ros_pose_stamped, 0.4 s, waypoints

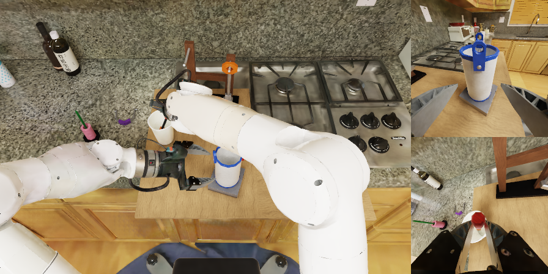R 573 143 182, 61 30 -73, 2 -93 -36, 20. L 405 22 130, 18 -89 -42, -98 -20 1, 84. Camera -3 -2 877, 57 4 -82, 3 -100 -3
right_pose: {position: {x: 0.5727, y: 0.1431, z: 0.1821}, orientation: {x: -0.929, y: 0.049, z: -0.321, w: 0.179}}
right_gripper: {position: 0.0196}
left_pose: {position: {x: 0.4051, y: 0.0216, z: 0.1303}, orientation: {x: 0.655, y: -0.531, z: 0.415, w: 0.342}}
left_gripper: {position: 0.0836}

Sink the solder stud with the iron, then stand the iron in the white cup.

right_pose: {position: {x: 0.5732, y: 0.1436, z: 0.1704}, orientation: {x: -0.929, y: 0.048, z: -0.319, w: 0.179}}
right_gripper: {position: 0.0000}
left_pose: {position: {x: 0.4051, y: 0.0216, z: 0.1304}, orientation: {x: 0.655, y: -0.531, z: 0.415, w: 0.342}}
left_gripper: {position: 0.0848}
